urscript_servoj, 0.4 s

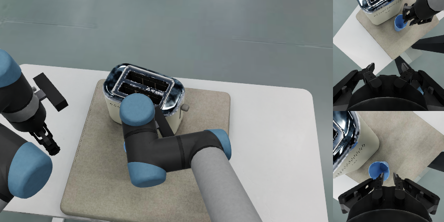R joints -160 -87 119 -127 -89 74, 401 41 144, 8 5 -100, -81 -57 -9, 30. L joints -204 -117 115 -89 -90 17, 329 252 316, 2 0 -100, -65 -76 -1, 85. Camera 15 -94 1064, 50 8 -86, 15 -99 0
servoj([-2.7995, -1.5178, 2.0820, -2.2214, -1.5486, 1.2976]) # right
rq_move(166) # right
servoj([-3.5608, -2.0502, 2.0072, -1.5466, -1.5651, 0.2910]) # left
rq_move(0) # left

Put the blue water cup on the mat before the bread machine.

servoj([-2.8030, -1.5704, 2.0397, -2.1354, -1.5487, 1.2941]) # right
